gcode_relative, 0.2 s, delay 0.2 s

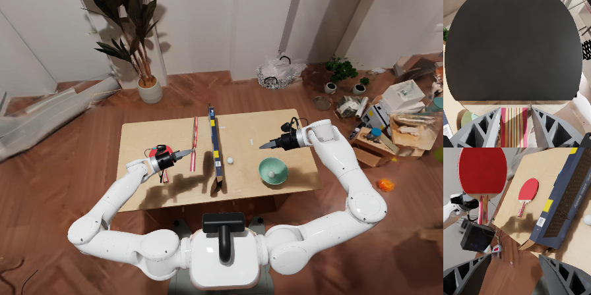R 420 -198 387, 8 84 -53, 45 -51 -73, 50. L 451 131 329, 38 -93 2, -42 -16 89, 27. Camera -89 20 1301, 50 -3 -87, -4 -100 1

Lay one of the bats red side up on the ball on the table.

T1 G91 G1 X-7.8 Y2.6 Z23.7 A1.8 B1.6 C-1.2 S46.1
T2 G91 G1 X-4.1 Y-26.8 Z8.4 A-5.4 B0.8 C1.1 S0.0
